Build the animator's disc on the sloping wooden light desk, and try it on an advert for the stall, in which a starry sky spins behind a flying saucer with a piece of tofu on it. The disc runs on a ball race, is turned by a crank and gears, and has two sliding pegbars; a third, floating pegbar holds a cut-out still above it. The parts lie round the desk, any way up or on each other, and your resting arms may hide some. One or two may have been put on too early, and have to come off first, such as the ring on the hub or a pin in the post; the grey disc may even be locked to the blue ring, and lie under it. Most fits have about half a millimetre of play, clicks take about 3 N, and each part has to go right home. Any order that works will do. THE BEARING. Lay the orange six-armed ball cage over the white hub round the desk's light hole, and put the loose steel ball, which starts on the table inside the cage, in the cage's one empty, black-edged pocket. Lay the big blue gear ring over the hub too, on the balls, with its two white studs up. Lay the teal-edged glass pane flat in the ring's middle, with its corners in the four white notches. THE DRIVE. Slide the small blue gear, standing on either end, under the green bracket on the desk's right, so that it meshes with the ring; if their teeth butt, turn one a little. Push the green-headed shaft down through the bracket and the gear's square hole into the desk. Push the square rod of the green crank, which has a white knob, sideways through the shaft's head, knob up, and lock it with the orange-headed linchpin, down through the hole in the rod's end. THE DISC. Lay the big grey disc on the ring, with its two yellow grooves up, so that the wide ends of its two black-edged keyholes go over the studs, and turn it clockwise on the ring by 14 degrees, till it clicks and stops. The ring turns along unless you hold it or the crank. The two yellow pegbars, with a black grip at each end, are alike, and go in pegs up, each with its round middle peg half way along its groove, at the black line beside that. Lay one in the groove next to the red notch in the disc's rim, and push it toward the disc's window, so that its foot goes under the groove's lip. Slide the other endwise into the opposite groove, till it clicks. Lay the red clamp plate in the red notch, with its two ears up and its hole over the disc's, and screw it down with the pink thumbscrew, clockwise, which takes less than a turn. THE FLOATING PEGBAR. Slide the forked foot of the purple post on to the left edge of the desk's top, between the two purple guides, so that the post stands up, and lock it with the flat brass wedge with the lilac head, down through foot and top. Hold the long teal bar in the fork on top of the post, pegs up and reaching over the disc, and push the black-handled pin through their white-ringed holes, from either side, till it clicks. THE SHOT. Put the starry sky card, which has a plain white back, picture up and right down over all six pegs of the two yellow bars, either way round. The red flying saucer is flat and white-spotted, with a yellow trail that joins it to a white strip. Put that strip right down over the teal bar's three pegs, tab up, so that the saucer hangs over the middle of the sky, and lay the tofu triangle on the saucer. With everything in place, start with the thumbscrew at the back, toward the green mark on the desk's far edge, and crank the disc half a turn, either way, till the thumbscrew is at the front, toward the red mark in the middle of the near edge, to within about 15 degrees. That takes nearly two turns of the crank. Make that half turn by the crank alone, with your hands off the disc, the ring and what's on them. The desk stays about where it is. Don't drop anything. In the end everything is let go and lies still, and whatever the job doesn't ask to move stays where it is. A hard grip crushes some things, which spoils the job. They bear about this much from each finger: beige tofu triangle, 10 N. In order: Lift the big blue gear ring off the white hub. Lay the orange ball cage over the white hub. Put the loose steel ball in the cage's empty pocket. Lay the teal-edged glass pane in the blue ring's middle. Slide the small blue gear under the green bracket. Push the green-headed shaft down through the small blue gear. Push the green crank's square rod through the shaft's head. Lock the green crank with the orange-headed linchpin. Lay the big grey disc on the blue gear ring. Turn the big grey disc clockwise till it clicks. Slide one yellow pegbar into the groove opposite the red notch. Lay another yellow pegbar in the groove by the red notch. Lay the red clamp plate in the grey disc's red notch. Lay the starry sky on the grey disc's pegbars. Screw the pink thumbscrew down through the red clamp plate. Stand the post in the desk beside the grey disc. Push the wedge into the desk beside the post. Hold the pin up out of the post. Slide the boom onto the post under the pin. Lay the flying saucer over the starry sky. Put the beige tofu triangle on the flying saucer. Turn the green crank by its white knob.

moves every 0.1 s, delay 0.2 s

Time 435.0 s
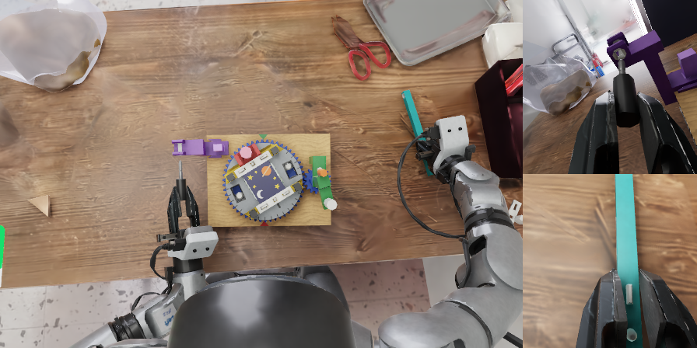C576 R588685313490571570598497517014e579623246 L469653283487491599587547516016e439637214

R500500500500500500487
hold
hold
hold
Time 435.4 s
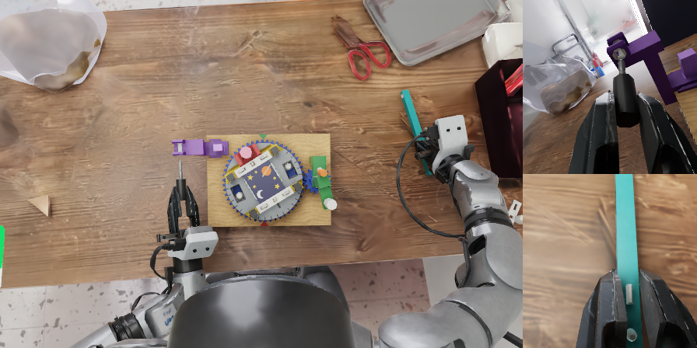C576 R587685313489571570598497518014e580622246 L469653283487491599587547516016e439637214

hold
R497487499501499500490
R494475499501497501490
R473465497502490504490
R456460497504484506490
R446462494505480506490
R443465494506478506490
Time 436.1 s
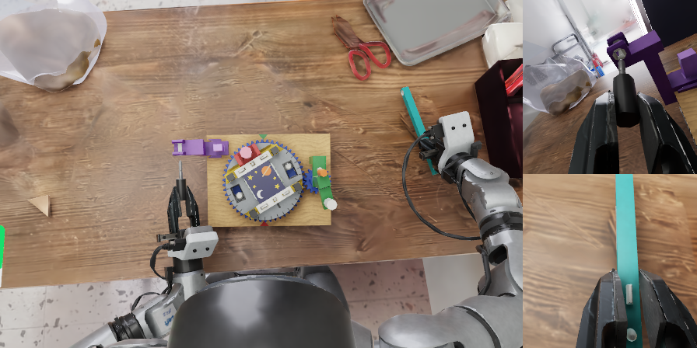C576 R582675311482570569596497528014e584616242 L469653283487491599587547516016e439637214

R448470495505480505490
R454472496505482504490
R462477497504485503490
R463477497505485502490
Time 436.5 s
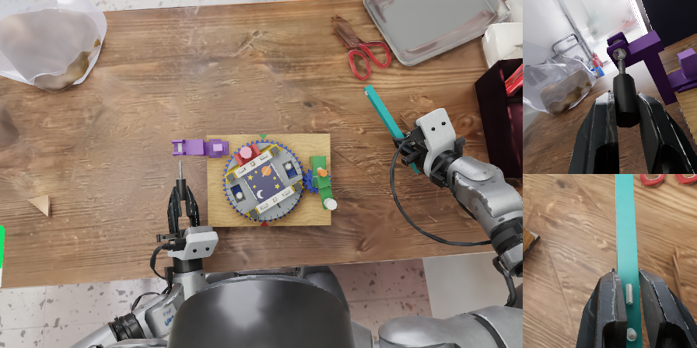C576 R565665308463566566586499550014e587610239 L469653283487491599587547516016e439637214

R463477496505484501490
R466479496504485501490e500500500
R465480496504484500490e499501502
R464479496505484499490
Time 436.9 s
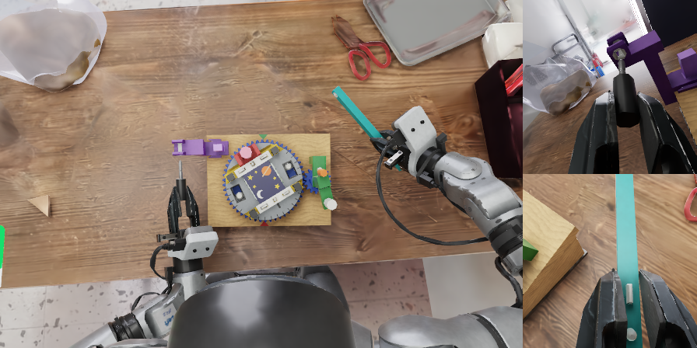C576 R553659306450562560576499565014e587607240 L469653283487491599587547516016e439637214

R466481495505485499490
R465482495505485499490
R464483494504484498490
R466486493503485498490
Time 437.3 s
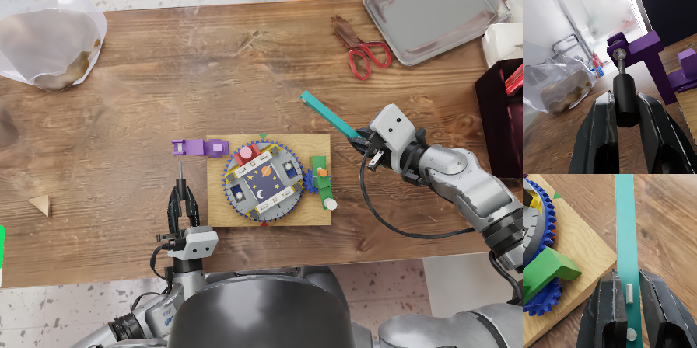C576 R541653305440560553563494578014e586607242 L469653283487491599587547516016e439637214

R465488492503485497490
R463487492504484496490
R466488493504486497490
R467489492503486496490
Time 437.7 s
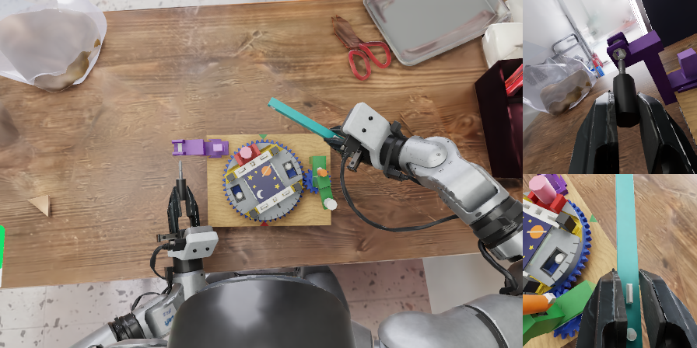C576 R528647303433560544546488588014e584607247 L469653283487491599587547516016e439637214

R464489492503485495490
R468489493504486495490
R468492493503486495490
R465492493504485494490e480505524
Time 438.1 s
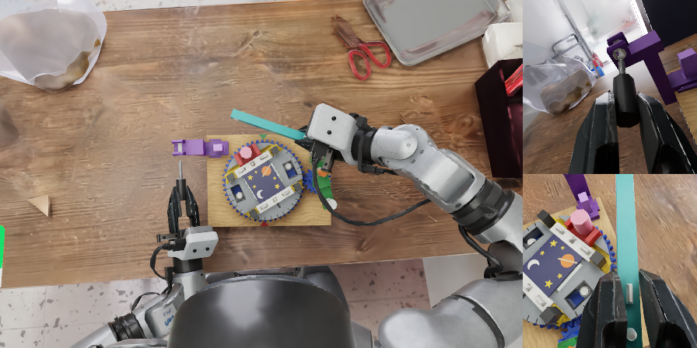C576 R516643301428562533529483594014e580608254 L469653283487491599587547516016e439637214

R468492495504487495490e480505522
R474495497504490494490
R476495498505490495490
R478496499504491495490
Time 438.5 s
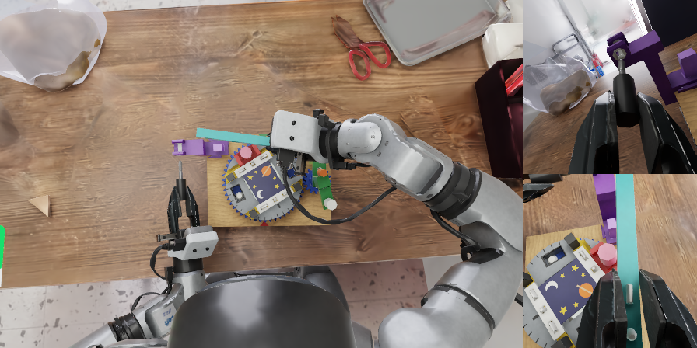C576 R505641298428565523512478597014e573609261 L469653283487491599587547516016e439637214

R483500500503493496490
R485501501503495497490
R486501501503495498490
R491498502503497499490
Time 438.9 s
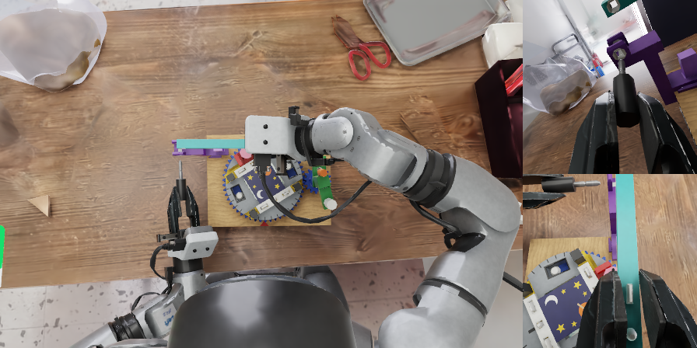C576 R498641297429568518501475597014e568608266 L469653283487491599587547516016e439637214

R494500503
R495500503
R495501503
R496502503
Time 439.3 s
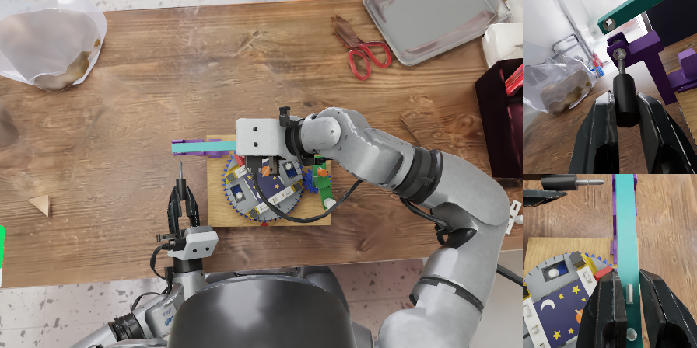C576 R496643298430569518498474596014e566609267 L469653283487491599587547516016e439637214

R495502503
R495502503502498501490
R496500502
R496498501
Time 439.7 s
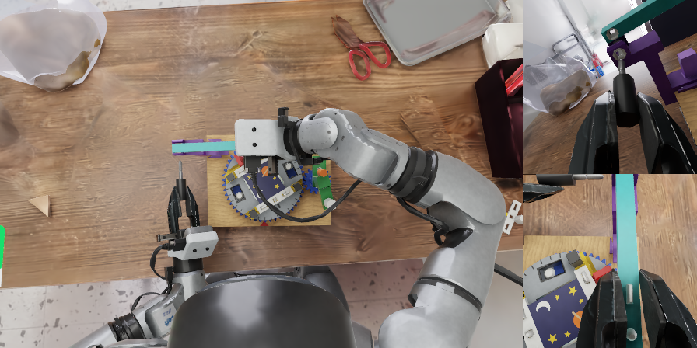C576 R496645299430570518498473596014e565610267 L469653283487491599587547516016e439637214

R496496500
R496496500
R496496500
R496496500
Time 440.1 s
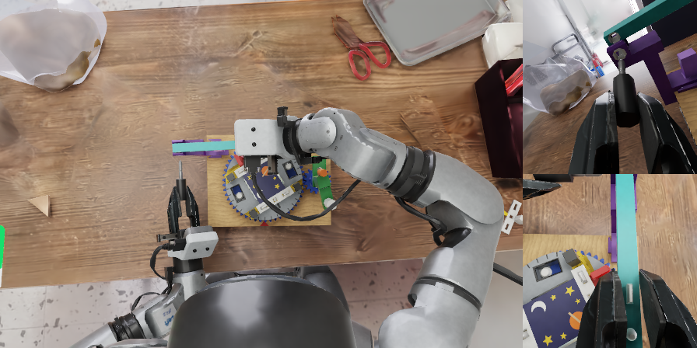C576 R496645299430570518497473596014e565610267 L469653283487491599587547516016e439637214

R497496500
R497496500
R498496500
R499497500
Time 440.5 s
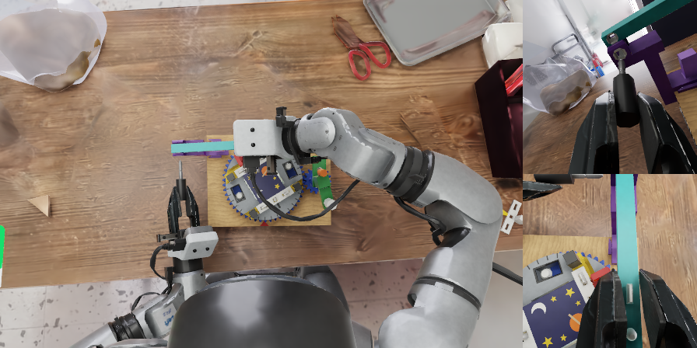C576 R495645299430569517497473596014e565610267 L469653283487491599587547516016e439637214

hold
hold
hold
hold
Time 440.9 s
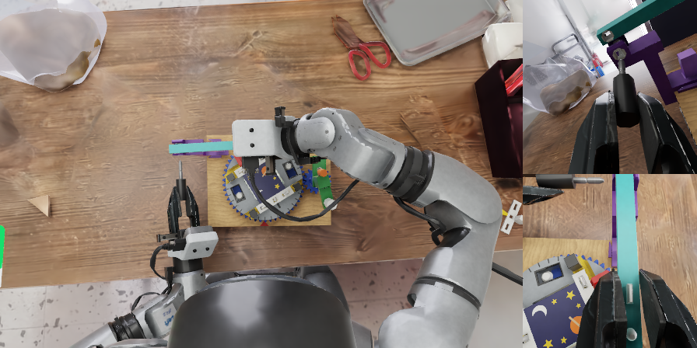C576 R495644299429569517496472596014e565610267 L469653283487491599587547516016e439637214

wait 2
R501502501499501500490
R502503502498501500490
R501503502
R500502500
R499502499
R499502499
R499502498
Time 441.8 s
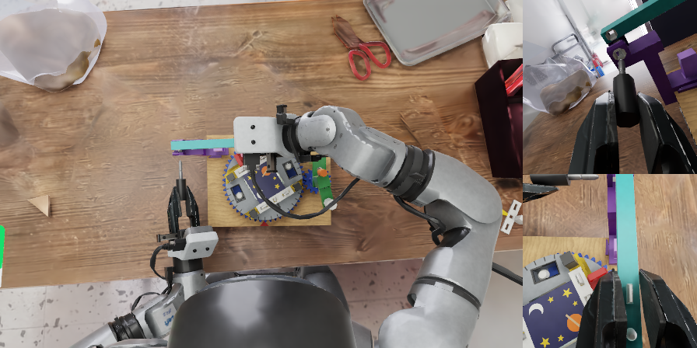C576 R495645300430569518498473596014e565610267 L469653283487491599587547516016e439637214

R500502499
R500502499
hold
hold
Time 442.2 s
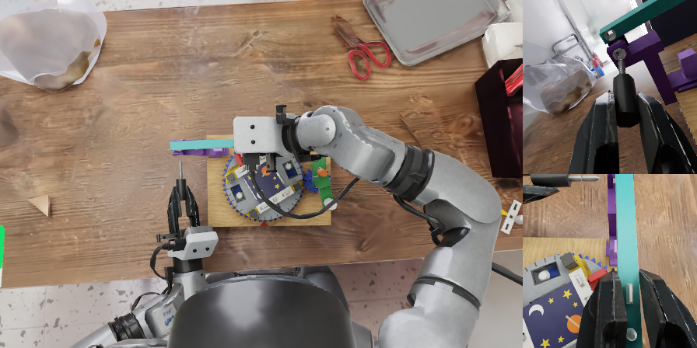C576 R495645299429569517497473596014e565610267 L469653283487491599587547516016e439637214

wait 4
R500502500
R500504501
R500504501
R500504502
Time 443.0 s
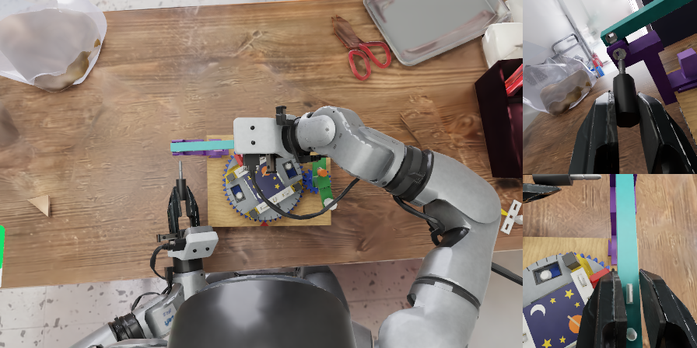C576 R495646299429569517497474597014e565611267 L469653283487491599587547516016e439637214

R501505502
R500506502
R500505502
R500505502
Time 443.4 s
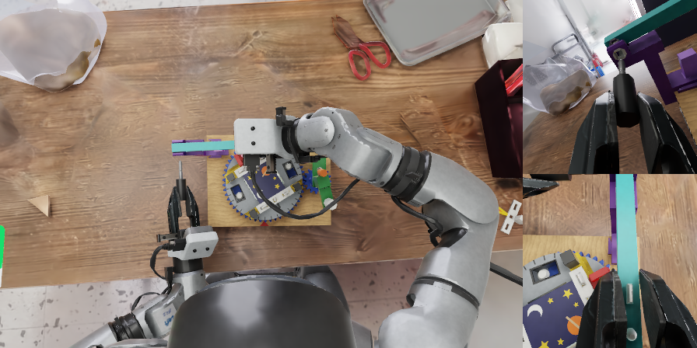C576 R495648300429569517497474597014e565611267 L469653283487491599587547516016e439637214

R500505502
R500504501
hold
hold
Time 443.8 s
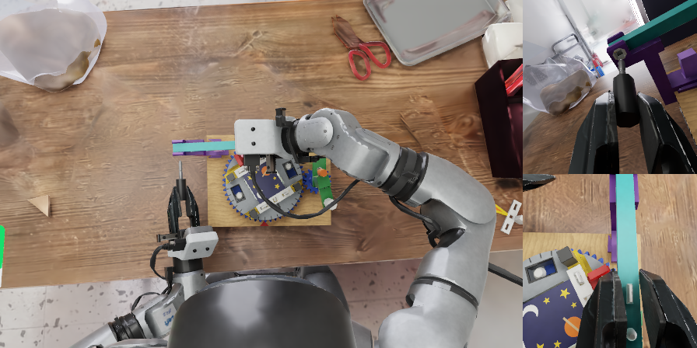C576 R495649300429569517497474596014e564612267 L469653283487491599587547516016e439637214

hold
L500499502
L500498504500501500490
L499497505
L498497505
L499498503
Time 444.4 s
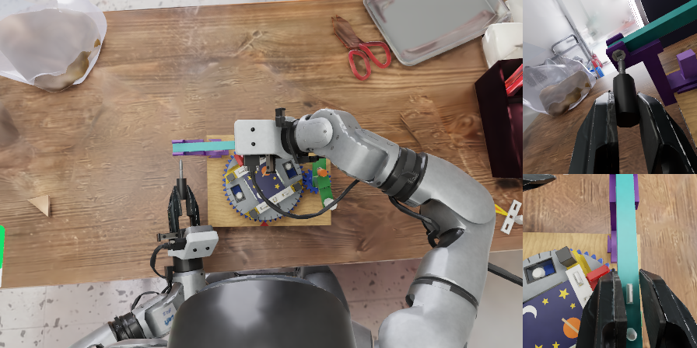C576 R495649300429569517497473596014e564612267 L469653284488490599587548515016e439637214

L499499502
L499499501
L500499501
L500499502
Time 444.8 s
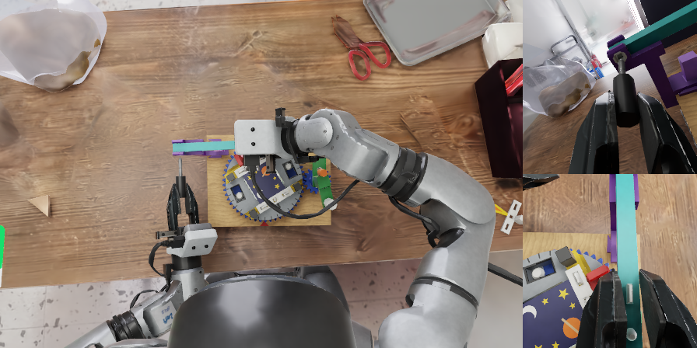C576 R495649300429569517497473596014e564612267 L469652284489490599587548515016e438637215

L500499501
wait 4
L500500502
L500500503
L500499504
L500499504
